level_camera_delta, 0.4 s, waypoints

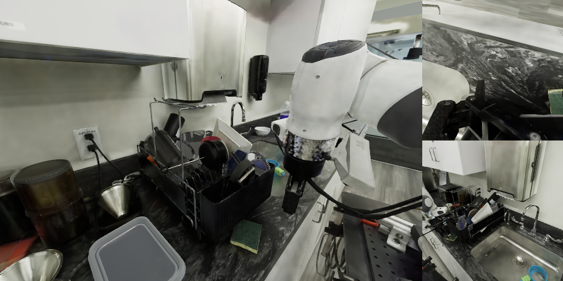R 211 287 345, 13 96 26, -56 29 -78, 88. Camera 402, 0 34 94, 100 1 0

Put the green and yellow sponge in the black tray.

R424546454506484520499
